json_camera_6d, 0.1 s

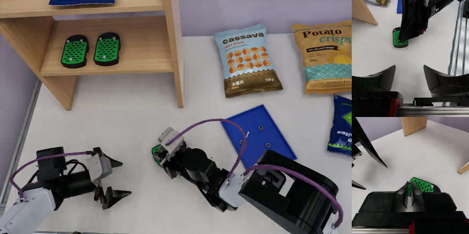R -53 109 857, -76 -37 53, 61 -69 40, 6. L -146 170 822, 89 -15 43, 36 81 -47, 83. Camera 852, -8 -46 -88
{"right": {"position": [-0.053, 0.109, 0.857], "rotation": [-0.214, -0.622, -0.753, 0.608, -0.688, 0.396], "gripper": 0.006}, "left": {"position": [-0.146, 0.170, 0.822], "rotation": [0.277, -0.575, -0.770, 0.360, 0.805, -0.471], "gripper": 0.083}}

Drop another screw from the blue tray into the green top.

{"right": {"position": [-0.052, 0.110, 0.861], "rotation": [-0.229, -0.625, -0.746, 0.609, -0.690, 0.391], "gripper": 0.000}, "left": {"position": [-0.146, 0.170, 0.822], "rotation": [0.276, -0.574, -0.771, 0.359, 0.805, -0.472], "gripper": 0.083}}
